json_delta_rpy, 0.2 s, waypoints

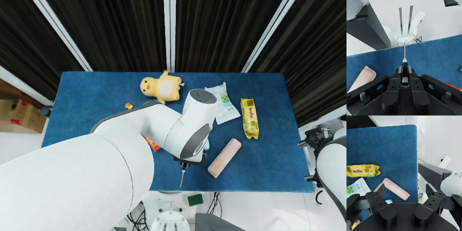R 305 -374 301, -2 -1 -100, -100 1 2, 85. L 304 -44 128, -36 5 -93, 13 99 0, 10. Camera 197 5 833, 39 1 -92, 6 -100 2

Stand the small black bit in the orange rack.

{"right": {"position": {"x": 0.0, "y": 0.2, "z": 0.0}, "rotation": {"roll": 0.1, "pitch": 0.0, "yaw": 0.0}}, "left": {"position": {"x": 16.7, "y": 25.3, "z": 20.6}, "rotation": {"roll": -1.4, "pitch": -9.3, "yaw": 12.1}, "grip": 0.00}}
